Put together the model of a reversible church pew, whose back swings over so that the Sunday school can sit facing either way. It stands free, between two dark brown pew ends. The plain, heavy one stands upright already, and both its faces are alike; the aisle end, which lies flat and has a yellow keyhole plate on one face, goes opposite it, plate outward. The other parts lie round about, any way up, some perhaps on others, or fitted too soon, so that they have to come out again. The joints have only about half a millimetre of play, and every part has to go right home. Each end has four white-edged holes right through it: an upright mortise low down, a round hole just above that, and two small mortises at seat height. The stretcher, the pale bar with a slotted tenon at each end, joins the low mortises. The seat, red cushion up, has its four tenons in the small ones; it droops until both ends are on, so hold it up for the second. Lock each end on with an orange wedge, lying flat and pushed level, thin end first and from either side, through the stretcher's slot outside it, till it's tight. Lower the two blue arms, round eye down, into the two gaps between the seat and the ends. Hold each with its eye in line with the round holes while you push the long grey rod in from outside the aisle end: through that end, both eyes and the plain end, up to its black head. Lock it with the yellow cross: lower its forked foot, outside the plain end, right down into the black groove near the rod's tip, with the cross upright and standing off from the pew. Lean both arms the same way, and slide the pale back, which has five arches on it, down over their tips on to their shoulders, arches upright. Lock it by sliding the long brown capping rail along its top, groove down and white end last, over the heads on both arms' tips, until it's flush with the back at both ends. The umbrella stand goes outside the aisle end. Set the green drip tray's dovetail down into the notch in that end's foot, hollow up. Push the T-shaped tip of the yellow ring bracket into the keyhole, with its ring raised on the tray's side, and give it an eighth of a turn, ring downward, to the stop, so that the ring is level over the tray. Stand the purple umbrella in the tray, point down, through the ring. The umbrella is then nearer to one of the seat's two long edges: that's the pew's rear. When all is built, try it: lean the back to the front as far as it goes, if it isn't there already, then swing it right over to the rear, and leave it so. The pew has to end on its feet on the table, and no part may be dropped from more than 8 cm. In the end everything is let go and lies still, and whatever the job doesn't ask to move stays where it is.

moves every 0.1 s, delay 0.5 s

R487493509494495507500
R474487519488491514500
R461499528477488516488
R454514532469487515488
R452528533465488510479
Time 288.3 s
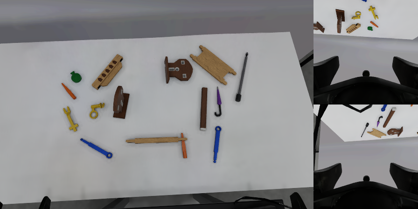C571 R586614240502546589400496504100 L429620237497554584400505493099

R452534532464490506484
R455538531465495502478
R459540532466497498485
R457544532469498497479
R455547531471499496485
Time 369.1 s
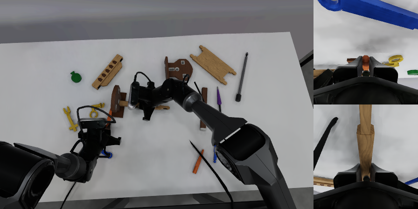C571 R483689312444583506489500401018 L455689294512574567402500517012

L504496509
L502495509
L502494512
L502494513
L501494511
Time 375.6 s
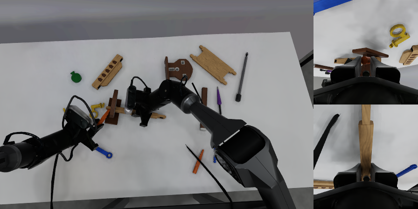C571 R480687304443582495493489401018 L452676293550571549432498573017

R508505530511505499490 L513519466494513505490
R508505530511505500490 L513519466494513505490
R508505530511505500490 L513519466494513505490
R509505530511505499490 L512519466494513505490
R509505530511505499490 L513519466494513505490
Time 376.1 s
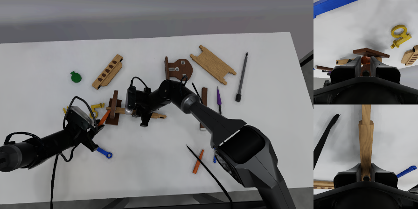C571 R480687304443582494494489401018 L452676292551572547434498575017

R508505530511505500490 L513519466494513505490
R508504530511505500490 L513518466494513505490
R508504530511505499490 L513518466494513505490
R509505530511505499490 L513519466494512505490
R508504530511506500490 L500500500500500500490
R508504530511506500490
R508504530511506500490 L502503494
R509505528509505499490 L502504492
R510506526508505499490 L503505490
R509506526508505499490 L503505491
R509505525508505499490 L497503474495490497490
R509505525508505499490 L492500458492478494490
R510505526507506499490 L489507455489469494490
R514506533507510499490 L488516459487465495490
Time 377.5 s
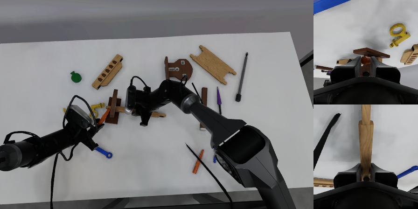C571 R480687305442582496494491401018 L452676293551572548433497574017

R518506542507515500490 L495526488489468499490
R518505546507518500490 L500535510491471503490
R518504545507519500490 L505540523493477505486
R514502539506517501490 L507539529494481505487
R508498531504514502490 L505532527494486504487
R502495521503510502490 L503526522493490503490
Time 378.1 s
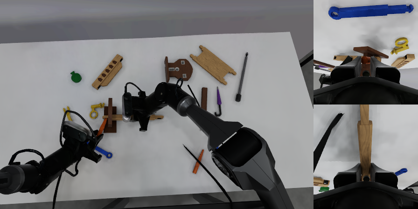C571 R478687300444582490507493401018 L452676283539570560414505551015

R497494510502506502490 L498521508492493502490
R494494502 L495520497490494501490
R493494497 L493520490489495501490
R493495496 L493519489489495500490
R494495496 L493519489489496500490
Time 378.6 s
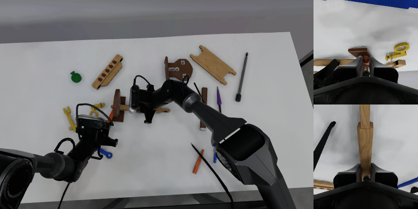C571 R484690310445584502493498400018 L456684296524569568406500534012

R494495496 L493519489489496500490
R494495496 L493518489490496501490
R495496496 L494517489490496501490
R496496496 L495516488491497501490
R496496496 L496514489492499501490
R497496496 L497512490494500501490
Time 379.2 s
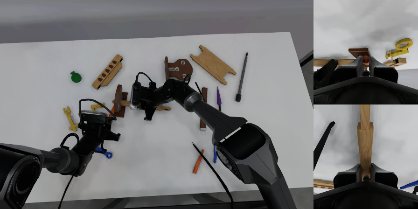C571 R484690313445583506489500401018 L457684299522568569405499532012

R498497497 L497511490495500502490
R499498498 L497509492496500502490
R499498498 L498507493497501502490
R499498498 L498506493497501502490
R500499498 L499506494497501502490
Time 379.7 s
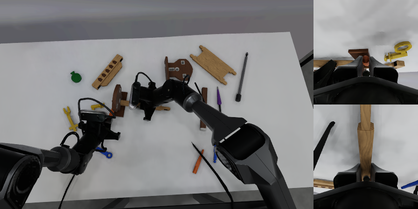C571 R484690313445583507488500401018 L456685300521570568404501529012

L499505494497501501490
L499504495
L499503496
L500503497
L500503497
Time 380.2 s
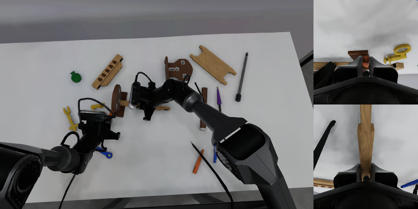C571 R483690313444583506488500401018 L456686299521571568404501528012

L500502497
L500502497
L500502497
L500502498
hold
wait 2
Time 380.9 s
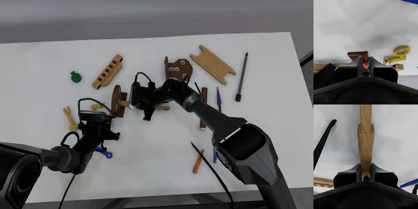C571 R483689312444583506489500401018 L456687299520572566404501528012

L501498499501497500490
L501496499502494500490
L502495499503492500490
L503493500504491500490
L501493502504494500490
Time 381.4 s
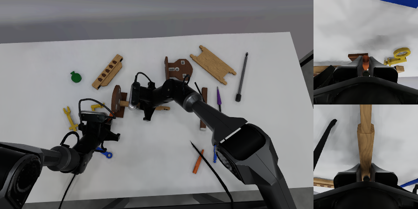C571 R483689312444583506489500401018 L456687298521573565404501529012

L500493504504496500490
L500491507505498500490
L502484516508498498490
L503484517508498498490
L503483517509498498490
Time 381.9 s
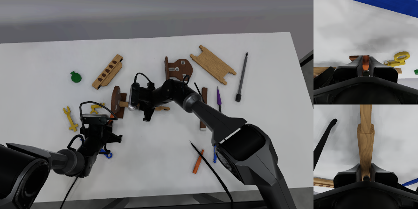C571 R483689312444583506490500401018 L456688295516574566402501522012

L502485516508498498490
L502486515507498498490
L502486514507499498490
L501488512506499498490
L501489511505499498490
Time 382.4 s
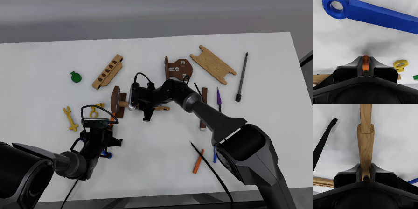C571 R483689312444583506490500401018 L456691292514577562402500522012

L501491509504499499490
L501493507503499499490
L500496505
L500498503
L500499502
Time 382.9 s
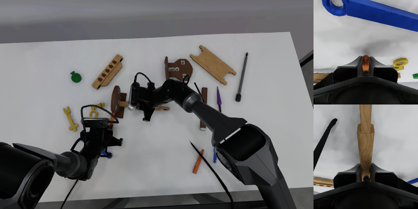C571 R483689312444583506489500401018 L456689293514575564402500521012

hold
hold
hold
hold
hold
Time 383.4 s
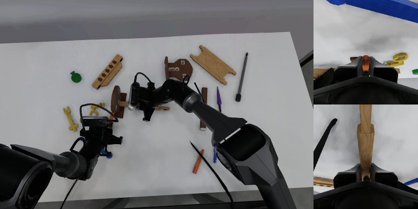C571 R483689312444583506489500401018 L456688294514574566402500521012

L502500501
L505500502500499500490
L505500505
L505500508
R499500498 L504500509
R498500496 L503500510
R498500496 L502500510
R497500495 L502500510
R496500494499497500490 L502500509
R496501493499497500490 L501500507
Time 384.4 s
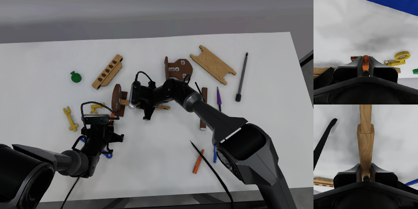C571 R484689314444583508487500401018 L457688296513574566402500519012

R496501492499496500490 L501500506
R496501491499496499490 L501500505
R496501492499497499490 L501500505
R496501492499497500490 L501500505
R497502492499497500490 L501500505
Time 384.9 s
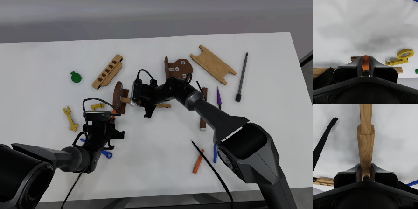C571 R484689316444582510485501401018 L458688299513574566402500520012

R497501493499497500490 L501500504
R497501493499497500490 L501500505
R497501493 L501500505
R497501493 L501500504
R498501493 L502500504
R498501493 L502500504
R498502493 L502500504
R498502493 L501500504
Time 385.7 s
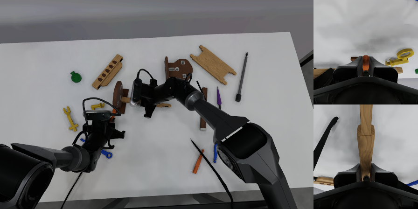C571 R484689316444582510486502401018 L458688299513574566402500520012

R497501493 L501500505
R497502493 L501500504
R498502493 L498500497
R498501493 L495500490
R497502493 L492501484
R499502495 L491501479500500500490
R502501499 L490495473499503498490
R504502503 L490490468497507497490
R507502509500504499490 L489483453495513495490
R510501516501507499490 L489478442494519494490
R511501519502508500490 L495481444494524494490
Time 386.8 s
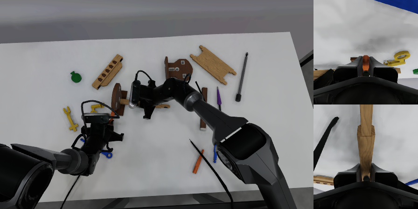C571 R482688313443582507490501401018 L456688295512574566402499520012

R511501518502507500490 L500487447494527495490
R510501517502506499490 L509494469497533498490
R509501516502506499490 L517498485501539501490
R506501513502505500490 L518506502503541505490
R504501508 L517513514505540508490
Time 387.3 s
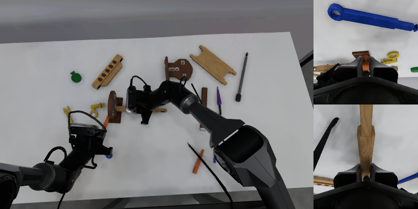C571 R480688308443582501495498400018 L451681284525575562405505532012

R501501503 L511516505501526506490
R499501498 L505514494497513504490
R497501496 L502511487495504502490
R498501496 L500510487495501501490
R498501497 L500510488495501501490
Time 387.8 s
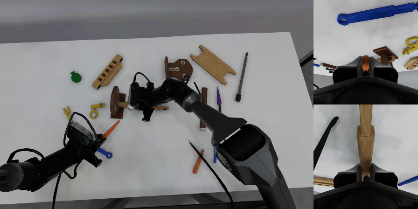C571 R483688313444582506489500401018 L456677283554571545436500577012

R498501497 L500510488495501501490
R498501497 L500508489496500501490
R498501497 L500505491497500501490
R498501497 L500503493
R498501497 L500502496
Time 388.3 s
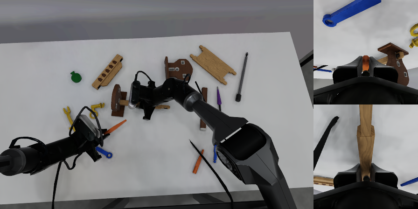C571 R483688313444582507488500401018 L458678285556572541444497583012

R499501497 L501501498
R499501498
hold
hold
hold
